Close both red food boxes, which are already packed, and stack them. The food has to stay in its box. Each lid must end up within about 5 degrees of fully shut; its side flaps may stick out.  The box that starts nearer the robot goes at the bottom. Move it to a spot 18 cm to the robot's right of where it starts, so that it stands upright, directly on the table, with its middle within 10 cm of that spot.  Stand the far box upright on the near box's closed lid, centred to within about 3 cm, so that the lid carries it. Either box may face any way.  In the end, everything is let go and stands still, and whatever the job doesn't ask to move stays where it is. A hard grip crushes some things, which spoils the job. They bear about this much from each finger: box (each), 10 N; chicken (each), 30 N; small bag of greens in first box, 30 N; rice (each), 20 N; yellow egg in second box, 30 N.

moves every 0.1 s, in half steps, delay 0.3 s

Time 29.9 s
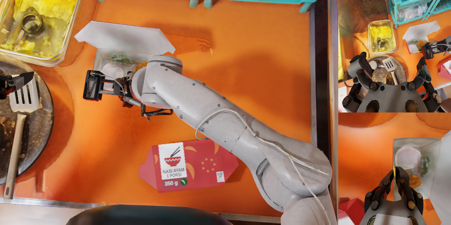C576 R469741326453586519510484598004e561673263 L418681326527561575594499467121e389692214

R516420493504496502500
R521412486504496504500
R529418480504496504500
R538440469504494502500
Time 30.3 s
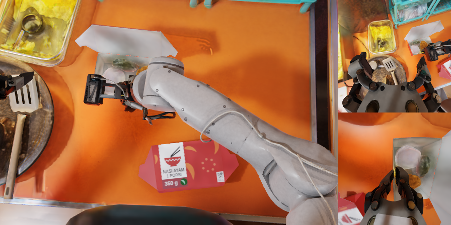C576 R471735321454587517508485599003e566672263 L418681326527561575594499467121e389692214

R545458462504494502500
R541470465504496502500e557506480
R541480463504496502500e554510476
R543488457504494504500
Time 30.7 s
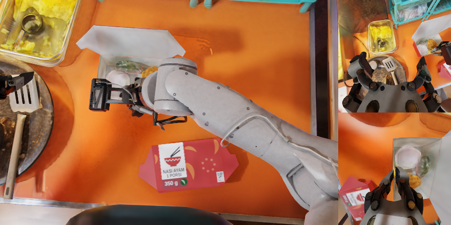C576 R478725313453587515504485599003e576670262 L418681326527561575594499467121e389692214

R547492458502494502500
R549490460502496502500
R547490454502494502500
R545490457502494502500
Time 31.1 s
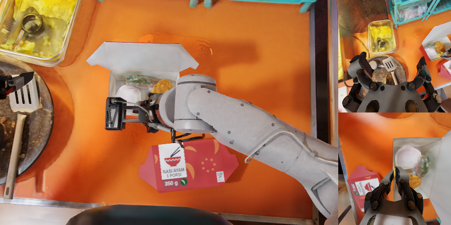C576 R487724303452587513500485599003e587671257 L418681326527561575594499467121e389692214

R545490455502494502500
R547492452504494502500
R545492455504496502500
R547492456504496500500
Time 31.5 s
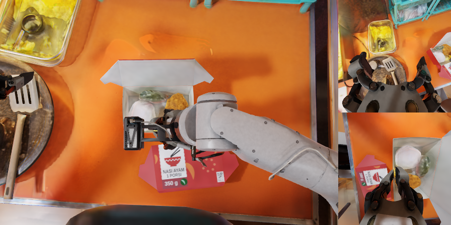C576 R495724293452587511495485599003e598671250 L418681326527561575594499467121e389692214

R545492459502494500500
R539494465502494502500e539498455
R528494478e528500466
R523492482
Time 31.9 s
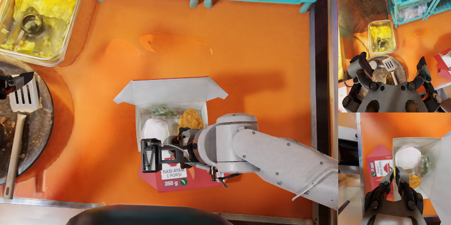C576 R504724282451587509491485598003e607670242 L418681326527561575594499467121e389692214

R519490485504498502500
R517492489
R516492493
R512492495504498500500
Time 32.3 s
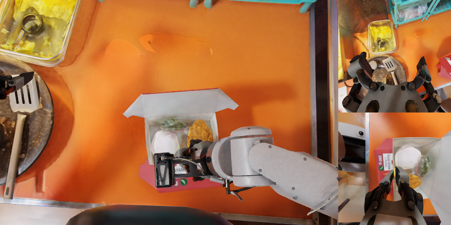C576 R509724277451587508489485598003e612669236 L418681326527561575594499467121e389692214

R510492495
R510492495
R510492495
R508492497504498502500
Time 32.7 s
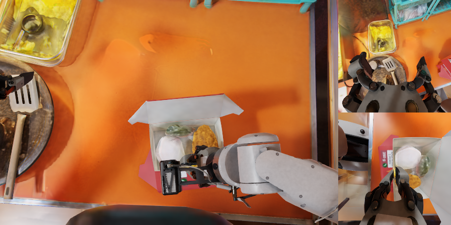C576 R512724274451587507488485598003e614668233 L418681326527561575594499467121e389692214

R504492502
R502492506
R500492506
R498490506
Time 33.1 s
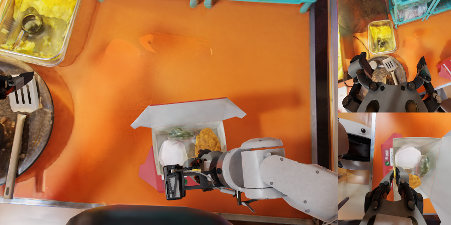C576 R513724272451587507487485598003e616667231 L418681326527561575594499467121e389692214

R498490506
R499492508
R501494508
R500496504
R500496502
